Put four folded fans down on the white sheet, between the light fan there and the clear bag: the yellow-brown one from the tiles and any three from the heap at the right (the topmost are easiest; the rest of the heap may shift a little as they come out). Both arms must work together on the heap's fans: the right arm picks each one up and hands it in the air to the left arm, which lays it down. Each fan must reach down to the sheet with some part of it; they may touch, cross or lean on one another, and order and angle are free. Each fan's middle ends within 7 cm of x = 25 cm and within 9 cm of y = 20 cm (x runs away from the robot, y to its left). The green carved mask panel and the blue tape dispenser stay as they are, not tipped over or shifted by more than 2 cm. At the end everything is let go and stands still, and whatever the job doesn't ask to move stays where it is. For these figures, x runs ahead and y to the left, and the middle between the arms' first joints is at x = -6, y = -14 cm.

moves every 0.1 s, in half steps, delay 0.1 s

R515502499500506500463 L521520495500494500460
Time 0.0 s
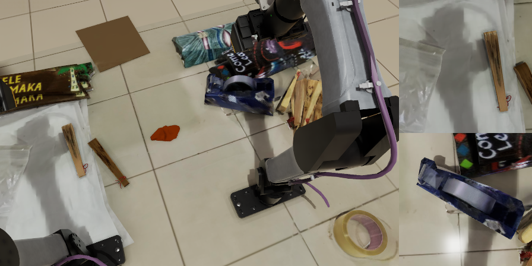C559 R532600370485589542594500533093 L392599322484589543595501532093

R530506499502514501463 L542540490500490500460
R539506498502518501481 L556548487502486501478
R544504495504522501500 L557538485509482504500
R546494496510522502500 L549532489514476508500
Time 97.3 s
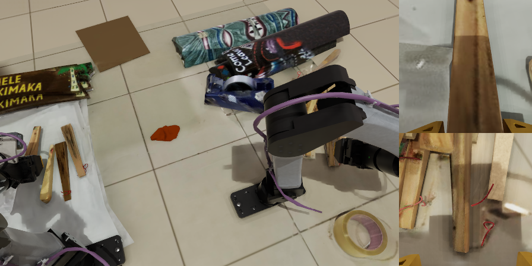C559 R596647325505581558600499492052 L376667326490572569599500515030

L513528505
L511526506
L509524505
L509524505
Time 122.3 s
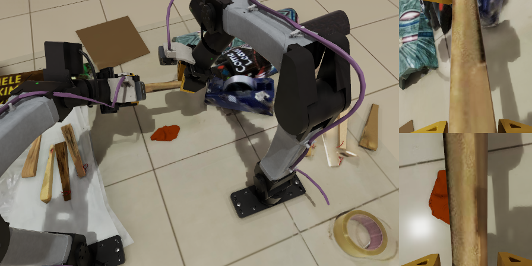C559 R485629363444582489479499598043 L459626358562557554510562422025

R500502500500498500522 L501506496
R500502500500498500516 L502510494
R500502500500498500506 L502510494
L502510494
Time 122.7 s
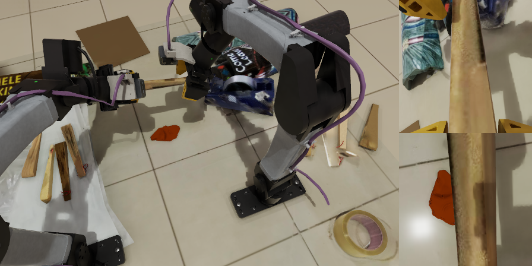C559 R485629363444582489480500598079 L459625359562556554510563423025

L502510494
L501510496
R519500505 L473508486496498499490
R540498509 L445506477494496500490
R556496510 L423504467492494499490
R567486508501506498500 L417520449481482499490
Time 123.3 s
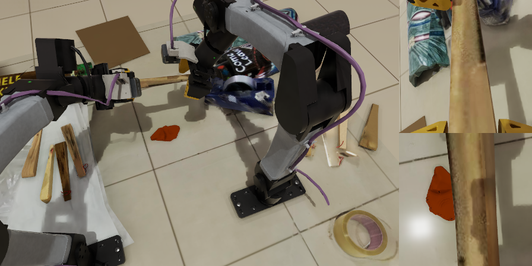C559 R488629364444582490482499598080 L455623359561555557511565425025

R570476503501512498500 L426534436473474498490
R549474495501508498500 L459542439472480496490
R541466492503512499500 L461554440468474494490
R538464491501516496500 L454564442462464494490
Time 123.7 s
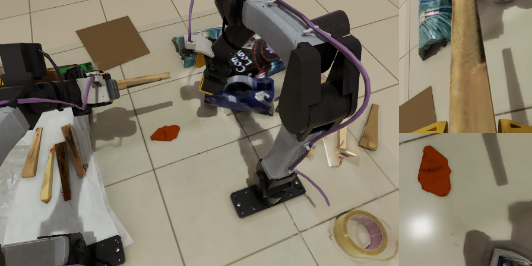C559 R497628368445583495490500599080 L444619354555555563518565427025

R544462495501524496500 L441572435456452492490
R546458498500532494500 L438566432457446490490
R546458498498534495500 L438566432457444488490
R544460497496536494500 L436566433456444486490
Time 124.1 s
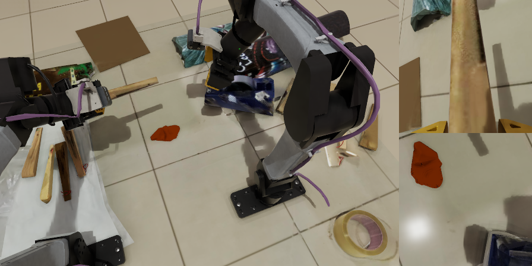C559 R503623369446584503502497600080 L437622346545560567533558426025

R546464498496536494500 L436570433457442484490
R544464495496536494500 L436570431458442482490
R544464495496536494500 L440572428458444480490
R546462498496538494500 L438568427459444478490
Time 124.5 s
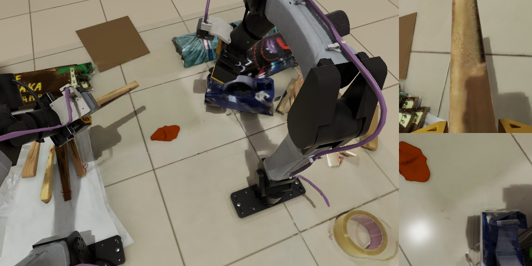C559 R509618370449585512519497598080 L428625339531564570554548431025

R546462498496538494500 L440568428462444477490
R546464498494538493500 L442570427462444475490
R534474494496528494500 L445570424466446472490
R523484490497516497500 L447568424468446471490
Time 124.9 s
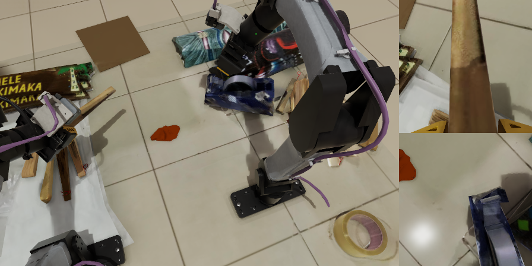C559 R515613372454586520537497593080 L418628331519568571574538444025

R514492486497508497500 L449566425471446470490
R511494489 L454566425472448468490
R508492490 L454568425475450465490
R507492492 L456572424477450464490
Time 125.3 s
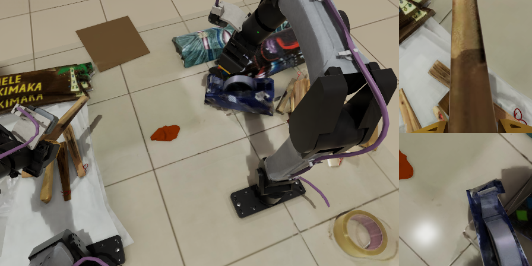C559 R516612372456587521541499591080 L408631322505571571589528465025

R507492492 L463576424483454461490
R505492491 L468576426485458460490
R505492491 L485566443490472464490
R505492491 L489568449491478467490
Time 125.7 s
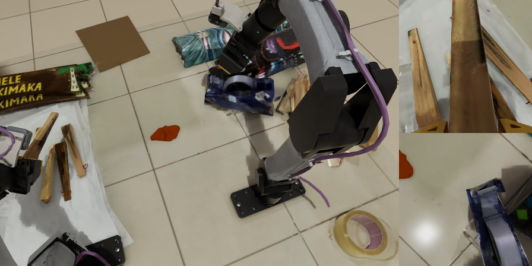C559 R516612372456587521541499591080 L396637312494573568598518490025

R505492491 L492574452493482467490
R505492491 L489580449492482469490
R505492491 L498570461494488472490
R504492495 L502560471496494477490
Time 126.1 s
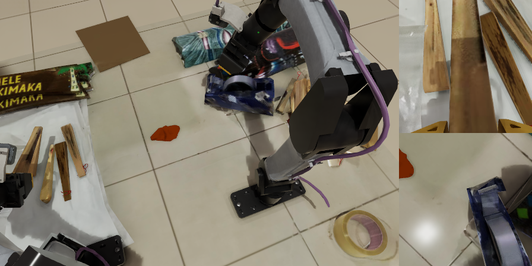C559 R516612371456587521541499591080 L390644304490575566599510504025

R503496497 L504554478497496480490
L505552481499496480490
L509550482499498480490
L510546485500498483490
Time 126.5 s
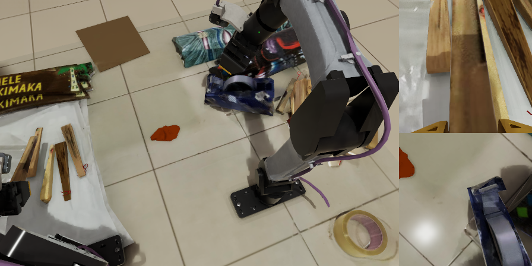C559 R516611371456587522541498591080 L387648301490576564599506509025

L514542486500500483490
L515542489500500483490
L515542489499498480490
L516542487499498480490
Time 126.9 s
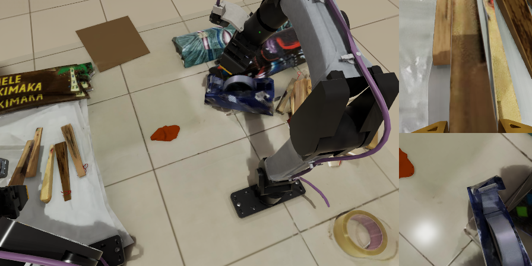C559 R517611371456587522542498591080 L385650299489576564599506510025

L519538490501500481490
L522536491500500483490
L527532495500502483490
L529532496501502481490
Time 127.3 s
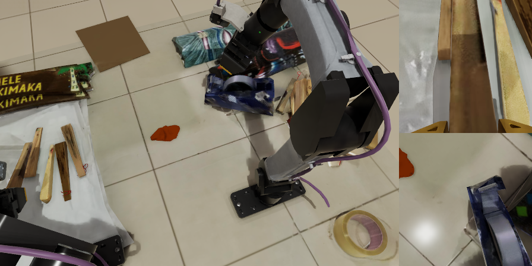C559 R517611371457587522542498591080 L384652298488576564599505511025

L527530495501500481490
L527530495501500481490
L527530495499500480490
L527530495499500480490
L527530495499500480490
L527530495499500480490
L527530495499500480490
L527528495500500483490
L520518497501500487490
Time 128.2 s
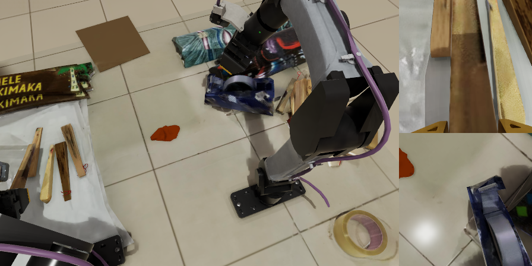C559 R517611371457587522542498591080 L385654298492577564599502511025

L513508499501500492490
L509504499
L510504497
L508504497
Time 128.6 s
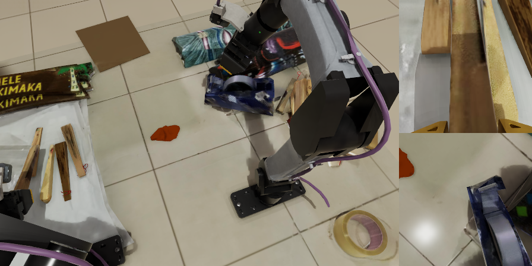C559 R517611371457587522542498591080 L387655298493576564599500511025

L508504497
L510504497
L509504499
L509504499
L509504499
L509504499
L509504499
L509504499
L507502498
L507502498
L505516498
L504532500496502499490
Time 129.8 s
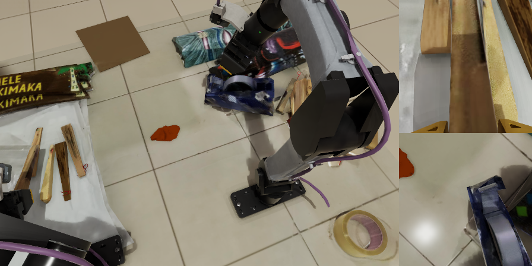C559 R517611371457587522542498591080 L387655298494576564599499511025

L504544500
L496544500
L487526501497500507490
L476520502498506510490
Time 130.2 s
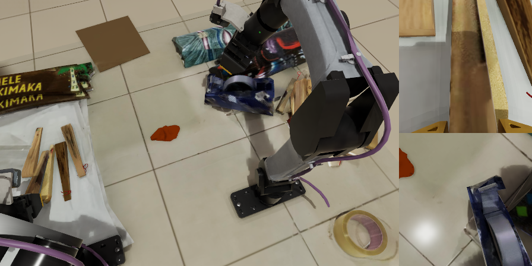C559 R517611371457587522542498591080 L390662297498577564599493511025

L475522499498512510490
L473524498499514508490
L475510499500512511490
L471498502503512514490
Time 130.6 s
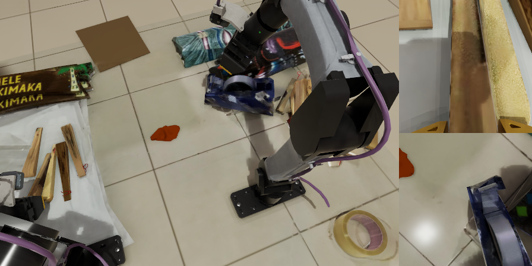C559 R517611371457587522542498591080 L389666298502577564599492506025

L468496501501514513490
L464496499502516511490
L464496499503518510490
L469496497503516510490
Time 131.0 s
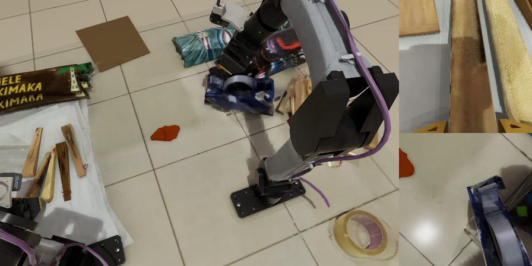C559 R517611371457587522542498591080 L386667298505576565600494500025

L479496499502512507490
L488494498500508504490
L492492499
L494492498
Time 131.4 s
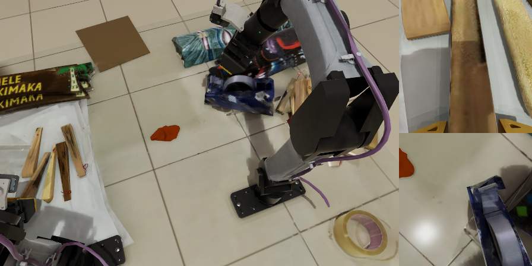C559 R517611371457587522542498591080 L383667298506575566600498494025

L494492500
L494492498
L494492500
L494492500
L494492500
L494492500
L494492500
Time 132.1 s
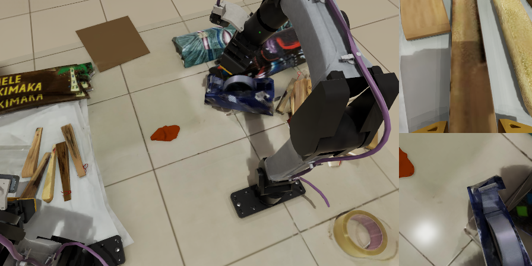C559 R517611371457587522542498591080 L383667298506575566600498493025

L494494498
hold
hold
hold
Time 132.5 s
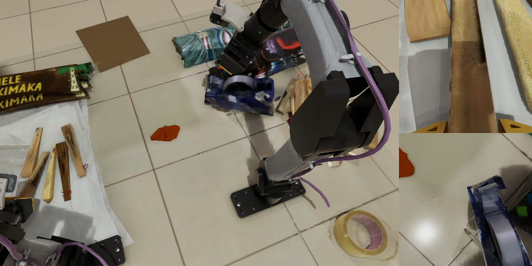C559 R517611371457587522542498591080 L382666298506575566600498493025

hold
hold
L499504502504498501490
L502510507506498500490
L503514510509498499490
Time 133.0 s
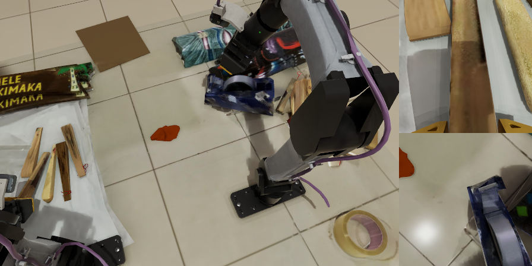C559 R517611371457587522542498591080 L382666297506575566600498493025

L504518512511496500490
L506518513513496501490
L503516514513496501490
L501514513513494501490
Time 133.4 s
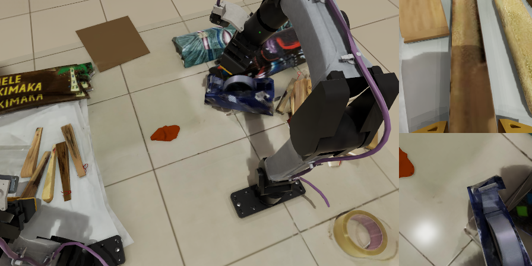C559 R517611371457587522542498591080 L383668298506573568600498493025

L501514513513494501490
L503514510511494500490
L502512507508496501490
L500512506506496500490
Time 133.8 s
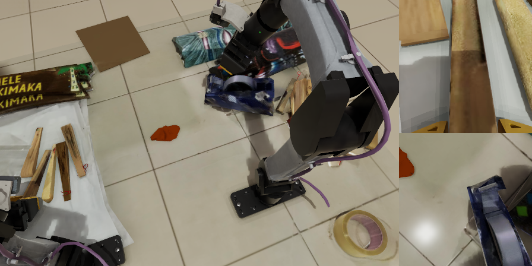C559 R517611371457587522542498591080 L383670300506570571600498494025

L502512505
L503514503
L506514502
L506516500
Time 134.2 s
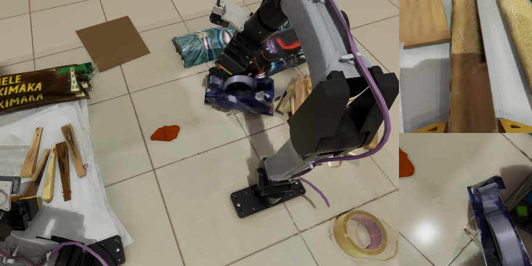C559 R517611371457587522542498591080 L382671300505569573600499494025

L506518500
L507516498
L507514498
L508514497
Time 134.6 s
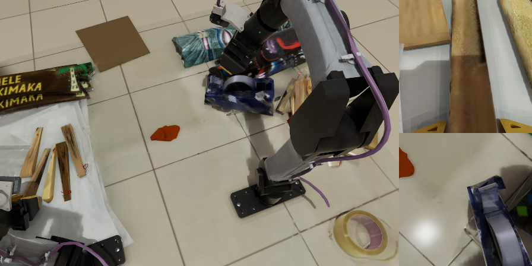C559 R517611371457587522542498591080 L382671301505568574600499494025

L508514497
L508514497
L508514497
L508514497
L506512496
L500500500500500500490
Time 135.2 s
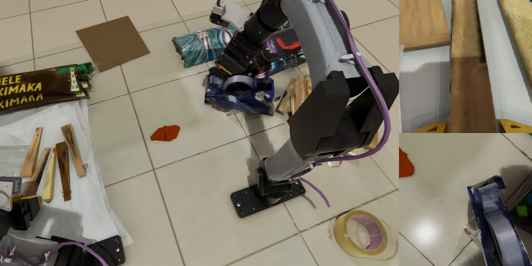C559 R517611371457587522542498591080 L382671301504567575600500495025

hold
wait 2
L500500500500500500514
L500500500500500500510
L500500500500500500508
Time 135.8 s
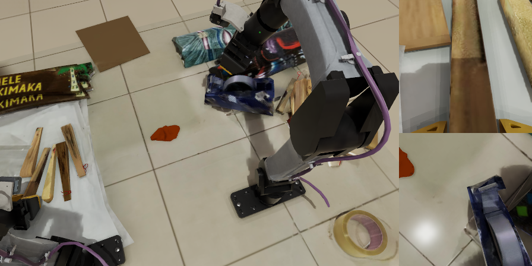C559 R517611371457587522542498591080 L382671301504566575600500495030

hold
hold
hold
L500470496
L499440491
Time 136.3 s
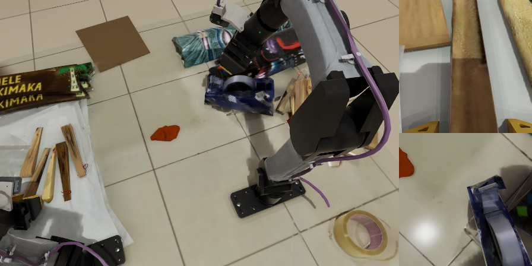C559 R517611371457587522542498591080 L382671301504566575600499495034

L499400491497498501500
L498370493496498505500
L511360504489492500500
L527366512481484493500
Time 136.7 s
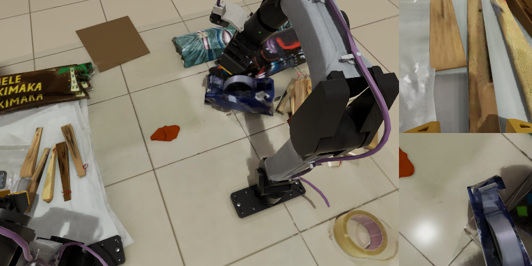C559 R517611371457587522542498591080 L379657300499566575600504497034

L536372522475476486500
L537374527472470483500
L529376524470462482500
L525378520468458484500
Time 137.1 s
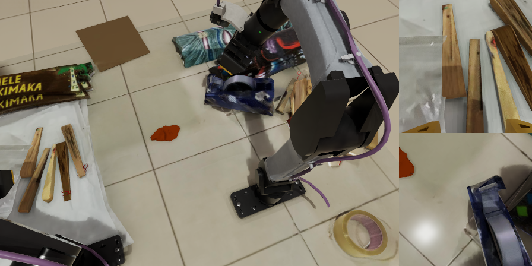C559 R517611371457587522542498591080 L383635306495573569600504503034

L523378517467454485500
L520380514466454487500
L517384513466452487500
L514388509464452487500
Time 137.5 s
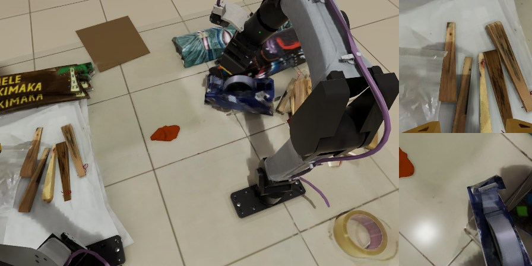C559 R517611371457587522542498591080 L387613313490581558599500516034

L510430495472460489500
L505468481481470495500
L506502468484480496500
L501498479491488501500
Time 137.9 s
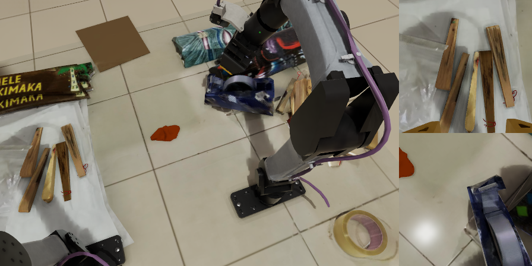C559 R517611371457587522542498591080 L389603316488588546595497530034

L496492488496492505500
L494488493499496508500
L493486495501496509500
L494486498501498509500
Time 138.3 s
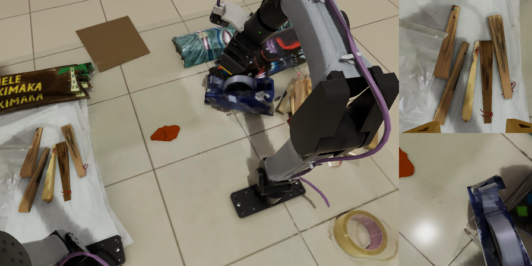C559 R517611371457587522542498591080 L389604314488590543594496534034

L494486498501498509500
L494486498501498509500
L494486498501498509500
L494486498502498507500
L496486499502498507500
L496486499502498507500
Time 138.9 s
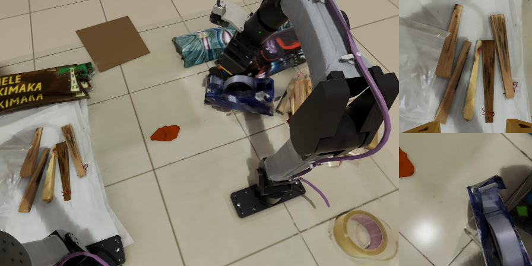C559 R517611371457587522542498591080 L389604314488590542594497534034

L496486499502498507500
L496486499502498507500
L498486499503500508500
L497486501504500506500
L497486501504500506500
L497486501504500506500
L497486501504500506500
L497486501504500506500
L497486501504500506500
L497486501504500506500
L499486502504500506500
L497486501504500506500
L498486499502500505500
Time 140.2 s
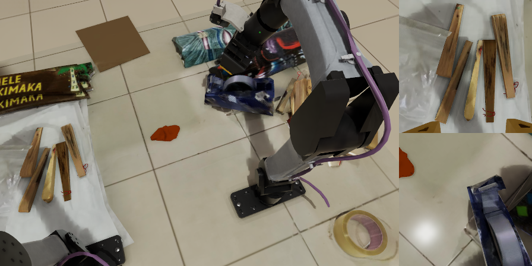C559 R517611371457587522542498591080 L389603314487590542594497535034

L498488499502500505500
L498490499
L498492499
L498494499
